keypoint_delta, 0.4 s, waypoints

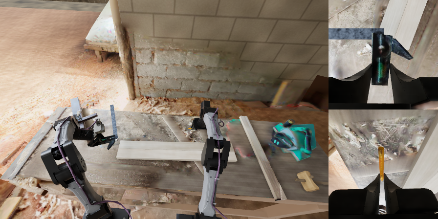R 220 805 551, 0 97 24, -2 24 -97, 7. L -346 764 430, 70 65 30, 33 8 -94, 37. Camera 894, 2 75 67, 100 -3 0

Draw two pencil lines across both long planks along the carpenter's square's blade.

R448515494452471545470478567 L593486457491501502523506434
